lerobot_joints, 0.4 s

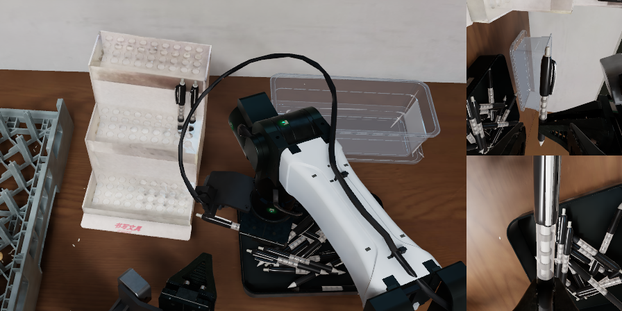R joints 22 107 94 -77 0 -51, 326 -131 159, -1 -1 -100, 95 -31 -1, 9. L joints -66 93 28 52 -44 -104, 271 -42 167, 93 -33 -17, 18 0 98, 28. Camera 2 -7 879, 53 -10 -84, -4 -100 9
{"right_j1.pos": 21.6, "right_j2.pos": 106.9, "right_j3.pos": 93.5, "right_j4.pos": -77.2, "right_j5.pos": 0.5, "right_j6.pos": -50.8, "right_grip.pos": 10, "left_j1.pos": -65.6, "left_j2.pos": 93.0, "left_j3.pos": 27.6, "left_j4.pos": 51.6, "left_j5.pos": -44.0, "left_j6.pos": -103.8, "left_grip.pos": 30}

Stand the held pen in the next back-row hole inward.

{"right_j1.pos": 25.7, "right_j2.pos": 110.1, "right_j3.pos": 100.1, "right_j4.pos": -80.4, "right_j5.pos": 0.3, "right_j6.pos": -69.5, "right_grip.pos": 0, "left_j1.pos": -65.7, "left_j2.pos": 93.0, "left_j3.pos": 27.6, "left_j4.pos": 51.4, "left_j5.pos": -44.0, "left_j6.pos": -103.8, "left_grip.pos": 29}
